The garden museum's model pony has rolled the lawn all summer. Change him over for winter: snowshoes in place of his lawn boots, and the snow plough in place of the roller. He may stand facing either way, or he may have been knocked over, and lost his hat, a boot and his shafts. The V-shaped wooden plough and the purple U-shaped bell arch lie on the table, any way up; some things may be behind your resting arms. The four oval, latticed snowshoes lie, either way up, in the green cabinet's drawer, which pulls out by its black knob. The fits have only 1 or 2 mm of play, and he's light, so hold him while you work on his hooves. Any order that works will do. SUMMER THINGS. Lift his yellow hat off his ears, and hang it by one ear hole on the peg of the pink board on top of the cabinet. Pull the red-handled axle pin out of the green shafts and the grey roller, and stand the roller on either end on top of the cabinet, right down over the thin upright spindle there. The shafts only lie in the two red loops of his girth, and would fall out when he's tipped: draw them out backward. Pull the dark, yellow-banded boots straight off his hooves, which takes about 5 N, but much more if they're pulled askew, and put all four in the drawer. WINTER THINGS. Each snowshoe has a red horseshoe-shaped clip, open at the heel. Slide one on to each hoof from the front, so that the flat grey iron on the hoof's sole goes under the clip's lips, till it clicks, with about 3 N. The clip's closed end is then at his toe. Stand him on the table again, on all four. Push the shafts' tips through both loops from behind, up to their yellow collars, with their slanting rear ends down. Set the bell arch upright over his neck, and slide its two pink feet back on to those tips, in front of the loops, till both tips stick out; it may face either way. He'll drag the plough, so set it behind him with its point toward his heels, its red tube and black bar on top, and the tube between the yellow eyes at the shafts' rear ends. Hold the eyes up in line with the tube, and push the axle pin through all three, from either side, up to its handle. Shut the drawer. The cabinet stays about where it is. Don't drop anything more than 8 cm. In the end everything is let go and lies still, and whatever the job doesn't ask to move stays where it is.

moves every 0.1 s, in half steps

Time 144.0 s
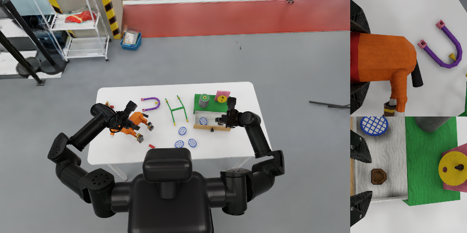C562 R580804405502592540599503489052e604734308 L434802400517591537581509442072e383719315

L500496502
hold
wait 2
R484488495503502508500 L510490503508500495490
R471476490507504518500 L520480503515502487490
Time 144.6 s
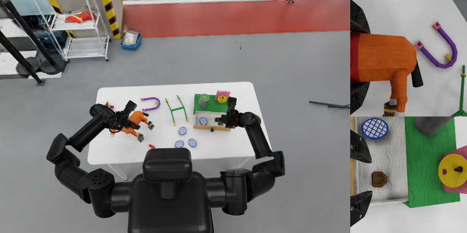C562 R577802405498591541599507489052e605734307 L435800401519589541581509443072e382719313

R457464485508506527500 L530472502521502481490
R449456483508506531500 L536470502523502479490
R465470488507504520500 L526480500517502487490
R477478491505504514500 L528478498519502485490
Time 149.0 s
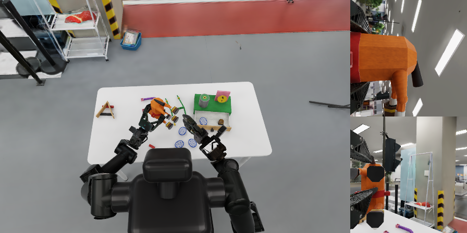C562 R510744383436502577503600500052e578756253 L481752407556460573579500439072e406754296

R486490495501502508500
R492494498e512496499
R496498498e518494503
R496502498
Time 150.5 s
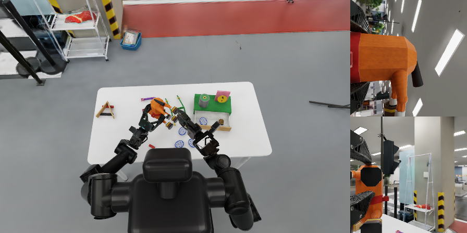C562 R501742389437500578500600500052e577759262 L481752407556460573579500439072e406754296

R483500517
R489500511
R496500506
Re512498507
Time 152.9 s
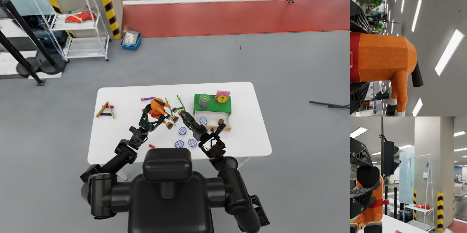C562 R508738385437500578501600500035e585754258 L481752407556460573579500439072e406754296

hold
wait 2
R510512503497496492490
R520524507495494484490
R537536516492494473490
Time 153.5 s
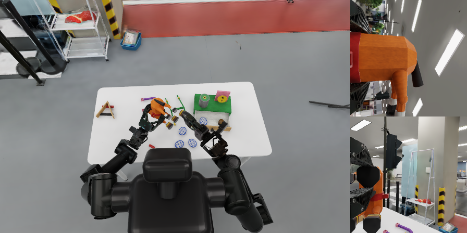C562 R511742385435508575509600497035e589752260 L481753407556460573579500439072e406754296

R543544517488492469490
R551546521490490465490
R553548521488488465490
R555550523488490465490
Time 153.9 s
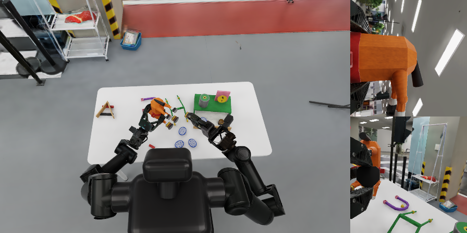C562 R520752388433531568532594489035e601746270 L481753407556460573579500439072e406754296

R555548523488490463490
R553550521486488463490
R551548523488488463490
R551550523488490465490
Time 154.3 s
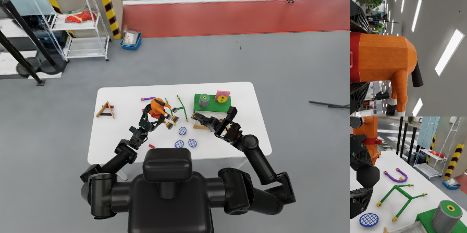C562 R530763392439554559557581485035e610737281 L481753407556460573579500439072e406754296

R551550521486490465490
R551552521486488465490
R551550521486488465490
R551550521486488465490
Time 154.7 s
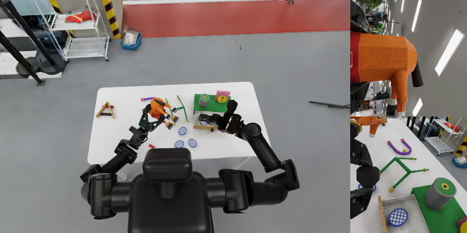C562 R540774395451573547576562483035e613730293 L481753407556460573579500439072e406754296

R549548523486488465490
R549548523486490465490
R547546523488490465490
R547548521488488465490
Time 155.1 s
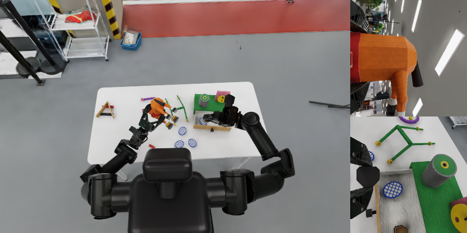C562 R551784398469588536591538485035e610727306 L481753407556460573579500439072e406754296

R547548521486488467490
R547548523486488467490
R547548523486488465490
R543548521488490467490
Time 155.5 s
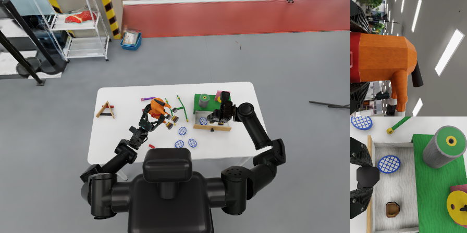C562 R560793401487596526598516490035e604726317 L481753407556460573579500439072e406754296

R537550518488492471490
R527552512491494479490
R513548509495496488490
R508538502496498494490
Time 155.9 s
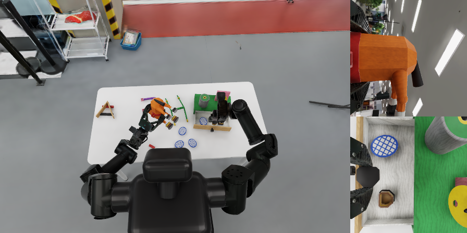C562 R567804404502598520600500494035e597726325 L481753407556460573579500439072e406754296

R502532502
R502528500
R498524500
R498520498
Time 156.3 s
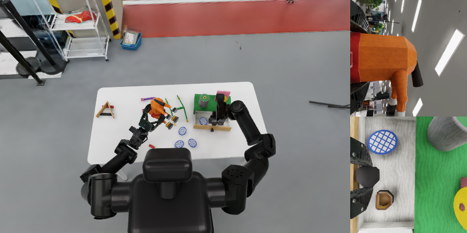C562 R567809404502598519600499494035e596727325 L481753407556460573579500439072e406754296

R498518500
R500514500
R498512500
R498514500
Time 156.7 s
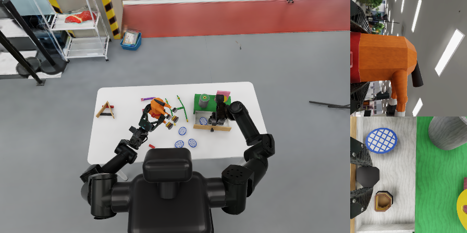C562 R567812404502598519600499494035e595728326 L481753407556460573579500439072e406754296

R498516498
R498512498
R498506498
hold
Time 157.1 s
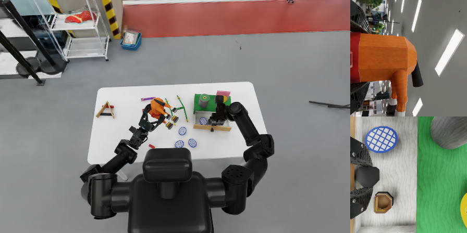C562 R567813404502598519600499494035e595728325 L481753407556460573579500439072e406754296

hold
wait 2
R500500500500500500514
R500500500500500500514
R500500500500500500513
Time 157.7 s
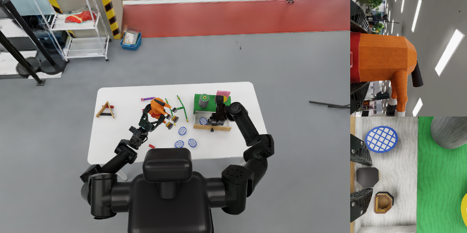C562 R567813404502598519600499494044e595728325 L481753407556460573579500439072e406754296

R500500500500500500506
hold
hold
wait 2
R498484498
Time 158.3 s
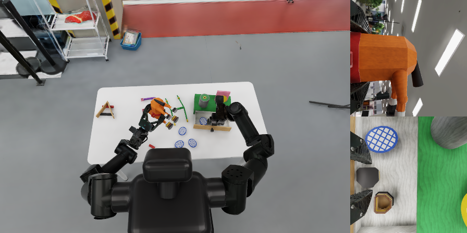C562 R567813404502598519600499494048e595728325 L481753407556460573579500439072e406754296

R496468496
R488444499500492500515
R480430501502488500515
R463436514504480500512
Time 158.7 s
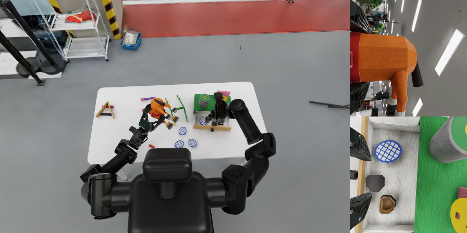C562 R563802403501598519600499500060e595726326 L481753407556460573579500439072e406754296

R459458517502476500505
R463476514500482500500
R471494512500486500500
R473508510500488500500
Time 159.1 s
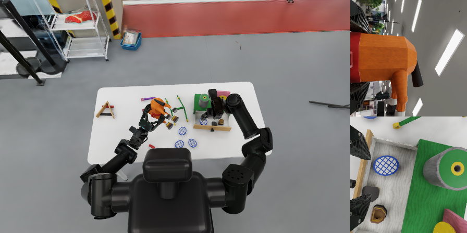C562 R556799406498598519599500513062e592724331 L481753407556460573579500439072e406754296

R473510510500488500500e491484517
R479508509502490500500e497480514
R494504508502492498500
R496506504
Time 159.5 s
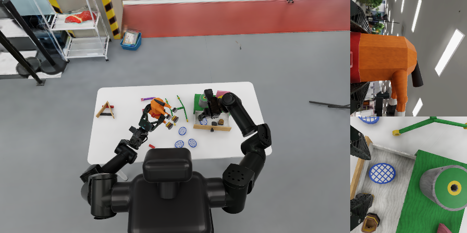C562 R552801407496598520598500519062e590721333 L481753407556460573579500439072e406754296

R494508504500496500500
R492512503500496500500
R490510503500496500500e497486510
R492508501500496500500e499484510
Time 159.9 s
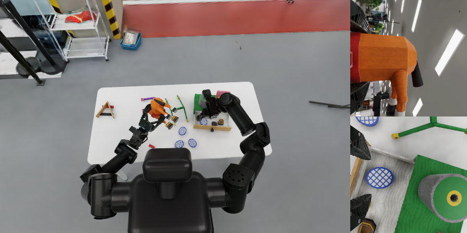C562 R549803408495598520598501522062e589721335 L481753407556460573579500439072e406754296

R504504502
R504502500
hold
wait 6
R500514504
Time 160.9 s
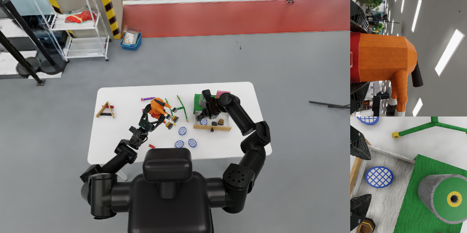C562 R550803408495598520597500523062e589720335 L481753407556460573579500439072e406754296

R502526506
R500540506
R498548506498498498500
R496544504
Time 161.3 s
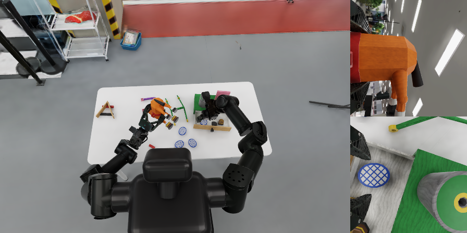C562 R550811409496598520597499524062e587721336 L481753407556460573579500439072e406754296

R496534504
R500520506
R498512502
R498506502
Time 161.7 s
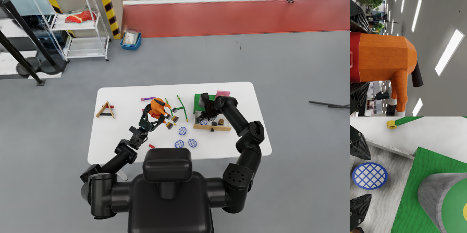C562 R550815410496598519597499524062e585722337 L481753407556460573579500439072e406754296

hold
R500500500500500500460
R498500500500500502460
R498500500500500502460
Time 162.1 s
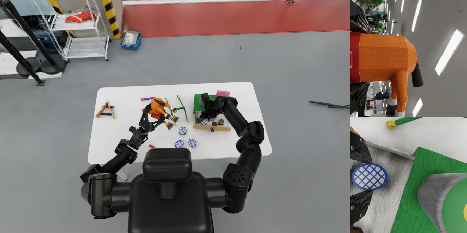C562 R550815410496598519597500524049e585722337 L481753407556460573579500439072e406754296

R500500500500500500460
R500500500500500500460
R500500500500500500460
R500488500
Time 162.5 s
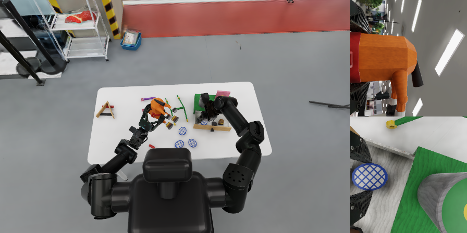C562 R550815410496598519597500524049e585722337 L481753407556460573579500439072e406754296

R500478498
R500454498
R502438498
R502430502e524470502
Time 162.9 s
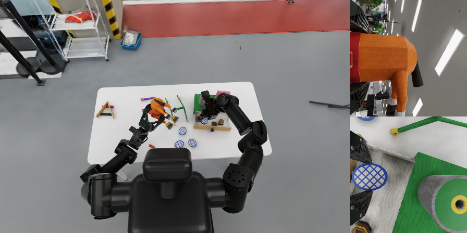C562 R549806409495598519597500523049e587720336 L481753407556460573579500439072e406754296

R504432502e522468501
R508448502
R504464500
R502482500
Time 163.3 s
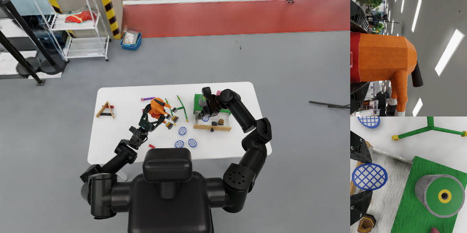C562 R550797408496598519597500524049e590716336 L481753407556460573579500439072e406754296

R502492502
hold
hold
R492490498508498504490
R482482493515494509490
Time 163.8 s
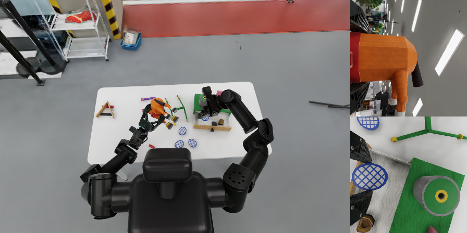C562 R549795409494597523597501525049e593716334 L481753407556460573579500439072e406754296

R473476486521490515490
R465470482527488518490
R465466480531488520490
R461466476531486520490
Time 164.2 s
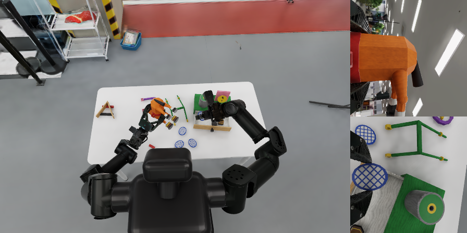C562 R542789407479589541594507533049e605718322 L481753407556460573579500439072e406754296

R462466474531486520490
R460464473531486520490
R462466472529486520490
R460468471529486520490
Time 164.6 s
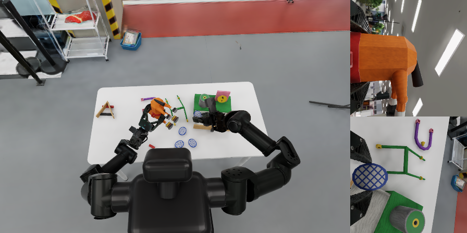C562 R534780403462573557589512544049e615717309 L481753407556460573579500439072e406754296

R462468472531488520490
R460470469529486520490
R462472470529486520490
R462470472529488520490
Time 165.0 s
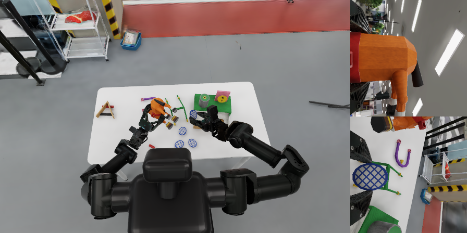C562 R527771400447551568583512555049e620714298 L481753407556460573579500439072e406754296

R462476468527486520490
R462474470527486520490
R464476472527488520490
R464476474529488522490
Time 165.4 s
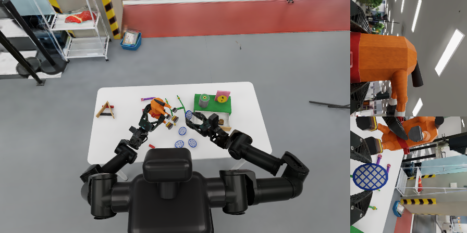C562 R519763395435526571575510565049e620716293 L481753407556460573579500439072e406754296

R463476476529488522490
R465476476527488520490
R465472478529488520490
R465472478529488520490
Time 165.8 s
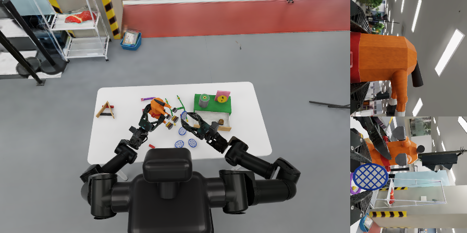C562 R511755391426500567567505574049e617725292 L481753407556460573579500439072e406754296

R467478480525488520490
R471478484523490517490e460560491
R481486491517494511490e468546492
R488490495511498509490
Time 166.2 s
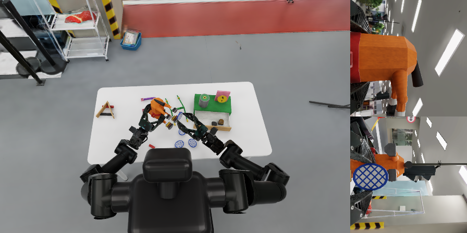C562 R506751387423483561562500578049e610735291 L481753407556460573579500439072e406754296

R496494498506498504490
hold
hold
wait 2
R494502504
